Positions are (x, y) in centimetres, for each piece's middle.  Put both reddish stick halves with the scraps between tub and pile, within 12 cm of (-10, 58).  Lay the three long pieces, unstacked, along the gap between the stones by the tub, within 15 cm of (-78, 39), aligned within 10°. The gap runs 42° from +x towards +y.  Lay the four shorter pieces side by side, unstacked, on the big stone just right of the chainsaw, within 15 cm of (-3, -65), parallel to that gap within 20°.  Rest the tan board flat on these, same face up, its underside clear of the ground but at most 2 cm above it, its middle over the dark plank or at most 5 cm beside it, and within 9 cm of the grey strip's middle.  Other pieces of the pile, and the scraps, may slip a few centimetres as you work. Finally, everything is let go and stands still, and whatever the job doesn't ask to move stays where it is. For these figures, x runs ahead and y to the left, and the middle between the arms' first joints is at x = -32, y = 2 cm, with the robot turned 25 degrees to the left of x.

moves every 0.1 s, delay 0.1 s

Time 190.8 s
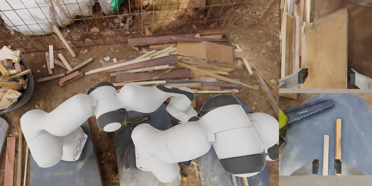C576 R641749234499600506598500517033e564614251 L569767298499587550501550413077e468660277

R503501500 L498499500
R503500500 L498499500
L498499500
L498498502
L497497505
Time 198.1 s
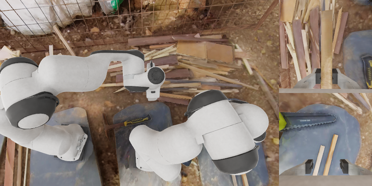C576 R638741250521598501590481540057e554608253 L515720318499598518504518402020e420608278

R491488523497485491500 L452484497497502499490
R492491518498488493500 L461486497
R491491519498488493500 L458486499500501500490
R491491520498487493500 L456486498499501501490
R490490523498486492500 L452486498498501501490
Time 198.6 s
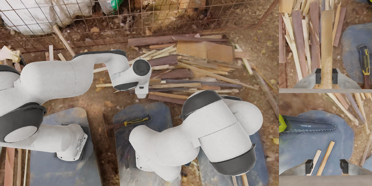C576 R635738259530595502581473553057e551606252 L501718320500599510504510401020e414602269

R492492516499489495500 L461487499
R491492518499489495500 L459487500501501501490
R490492519499488495500 L458487499500501501490
R489492524499485494500 L452487500498501501490
R491495518499489496500 L461488501
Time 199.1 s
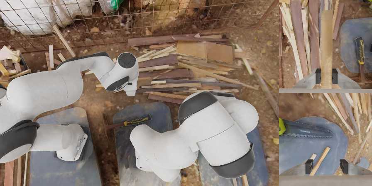C576 R631735268538593506570468564057e549605251 L488716321501600503505503400020e411599258

R487496522499487497500 L463488500500501502490
R484498526498484497500 L467488498499501502490
R483498528498483497500 L470489496498501502490
R478502531498482499500 L478490495
R475505532497482501500 L487491494
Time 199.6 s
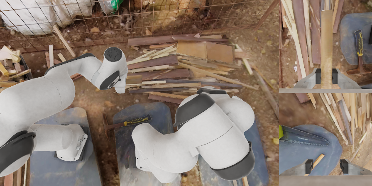C576 R626733279540591512556465575057e547604250 L475714323501600499505499400020e410598250

R476507530497483502500 L495491492
R473510529498482505500 L498492491
R470514530499481507500 L499492491
R472515523499483508500 L498492491
R471519518500485510500 L498492493
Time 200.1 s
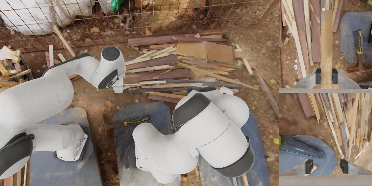C576 R615736291534592519538468587057e546604250 L474714323501600499505499400020e409598248

R469523517500485512500 L497494495
R473522514500488511500 L497496498
R471527514500488513500 L498499500
R469532516500487515500 L499502501
R474530514500489514500 L501503501
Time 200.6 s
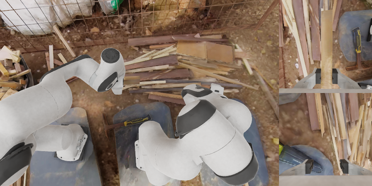C576 R604740297520595523524472593057e549604246 L473711321499600501504501400020e409598243

R476532514500489514500 L502503501
R479532513500489513500 L503503501
R480532514500489513500 L503502501
R485529514501490511500e537521495 L503502501
R491527513501493509500e537521497 L503502501
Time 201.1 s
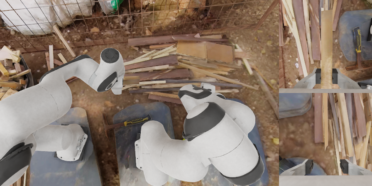C576 R593748299504597523515477596057e554606245 L472711321499600501504501400020e409598243

R496526511501496508500 L503502501
R499525509501499507500 L503502501
R501524508501500506500 L503502501
R501523508501500505500 L503501502
R500522509501500505500 L503500502
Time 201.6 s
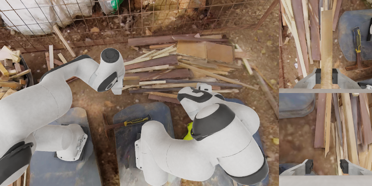C576 R591753300498597523510478597057e560609244 L472712321499600500504500400020e409598244

R500522509501500504500 L502499502
R500520509501500504500 L501499502
R502518509501500503500
R503515508
R503514507
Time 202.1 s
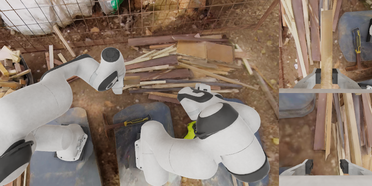C576 R590756301495597522509478597057e563612245 L473712322500600499504499400020e409598245

R503513507
R503513507
R502512507
R501510505
R499507503
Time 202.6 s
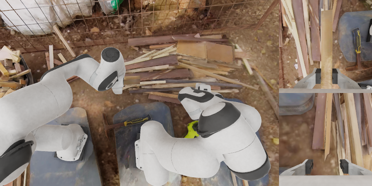C576 R591758302494597523509478597057e565613246 L473712322500600499504500400020e409598245

R499503501
hold
R500496499
R500495499
R500495499
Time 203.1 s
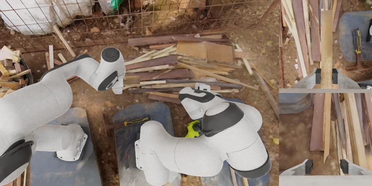C576 R591760303493597524510477597057e568616246 L473712322500600500504500400020e409598245

R500496499
R500496499
R500496499
R500496499
R499496499
R499497498
R498498498
R497499498
R496500498
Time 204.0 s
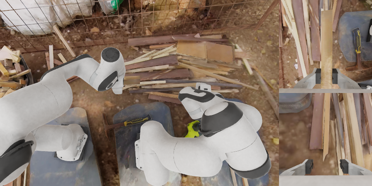C576 R591759303494597524510477597057e567615246 L473712322500600500504500400020e409598245

R497500498
R498500499
hold
hold
hold
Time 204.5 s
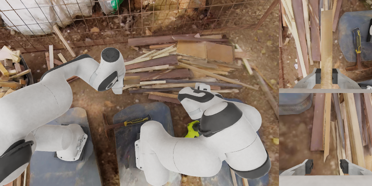C576 R590759303494597523510477597057e567615246 L473712322500600500504500400020e409598245

R501511498500501500500
R500522496500503500500
R500530496500503500500
R500537498
R499539501
R501539503
R504531504
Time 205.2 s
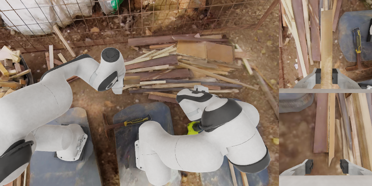C576 R589764300494597522512479597057e570618249 L473712322500600500504500400020e409598245

R506524505
R502518505
R497515505
R493514505
R491513504
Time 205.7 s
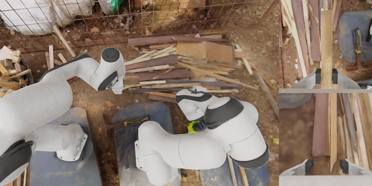C576 R588768301494597522513479597057e573621251 L473712322500600500504500400020e409598245

R490513502
R490513501
R491513501
R491513501
R494512500
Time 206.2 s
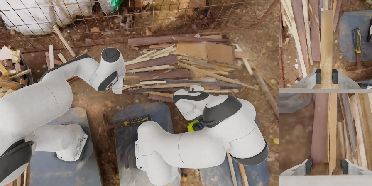C576 R585768302493597522511478597057e572621253 L473712322500600500504500400020e409598245

R496512500
R499512500
R500512500
R501512500
R501512500
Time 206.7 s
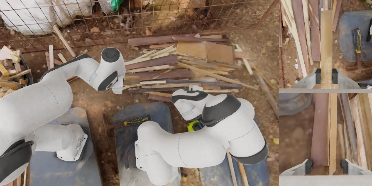C576 R583768302494597523511478597057e572622253 L473712322500600500504500400020e409598245

R500512500
R500510500
R500508501
R501504503
R501504503
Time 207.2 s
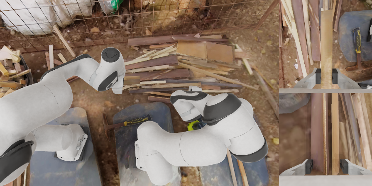C576 R583770301495597523514478596057e573623254 L473712322500600500504500400020e409598245

R501504503
R501504503
R501504503
R501504503
R501504503
R501504503
R501504503
R501504503
R494504504
R487504505
R480504505
R472504506
R466504507500497502500
R462503508500497503500
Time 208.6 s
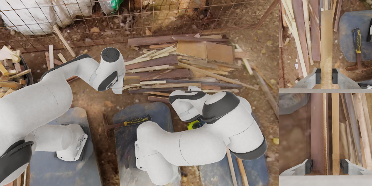C576 R581771301497597523514477596057e573624256 L473712322500600500504500400020e409598244

R469503508500498503500
R478502508
R489489508
R499475507499501502500
R510464508496502502500
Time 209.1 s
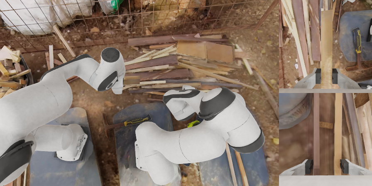C576 R573772303494597523512478597057e571624259 L473712322500600500504500400020e409598244

R517454511493502502500
R517456511494502501500
R515462511496501499500
R509471508
R502482502
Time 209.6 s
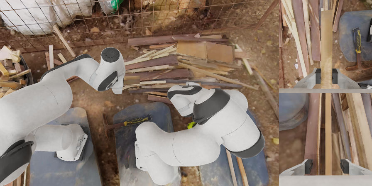C576 R577764306492598518514483598058e565617257 L473712322500600500504500400020e409598244

R499488498
R499489497
R500489497
R501489498
R500492498
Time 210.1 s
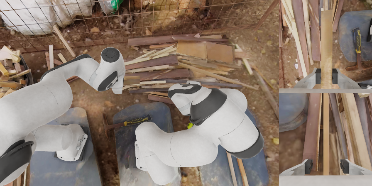C576 R577762307492598517514484598058e562615257 L473712322500600500504500400020e409598244

R499495497
R498499496
R498502497
R499503499
R501502500
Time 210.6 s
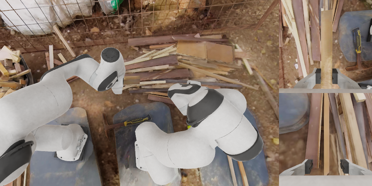C576 R577760306493598516514485598058e559612256 L473712322500600500504500400020e409598244

R501502502
R501502502
R501502502
R501502502
R501502502
R501502502
R501502502
R513506497502502500500
R525509492504504499500
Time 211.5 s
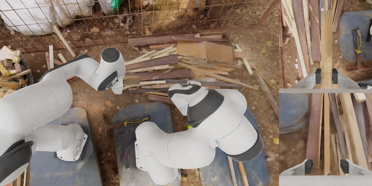C576 R577760305493598516515485598058e560613255 L473712322500600500504500400020e409598244

R536514488506505499500
R541519485506505499500
R533526489505503499500
R522530495504501500500
R510532501503498500500
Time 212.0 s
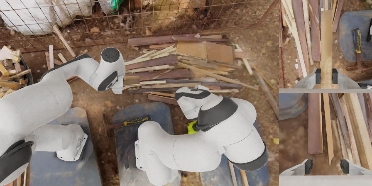C576 R589763300497598522523480595058e567616250 L473712322500600500504500400020e409598244

R504532504502497500500
R502525503501496500500
R502517502500496499500
R503510502500496499500
R499506503500496498500
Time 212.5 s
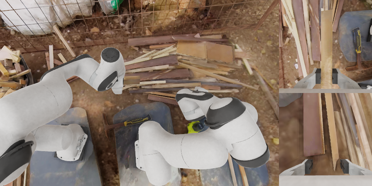C576 R590770300496597524525478594058e575624251 L473712322500600500504500400020e409598244

R494504503500496498500
R491504503500496499500
R488505502499496499500
R488504501499497499500
R487504501
